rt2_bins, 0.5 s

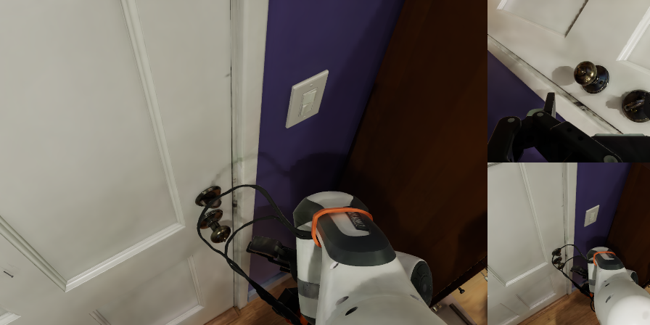R 400 -148 -58, 55 39 -74, 41 64 65, 88. Camera 117 4 780, 50 -18 -84, -32 -95 2

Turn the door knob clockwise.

0 142 140 97 171 81 91 0
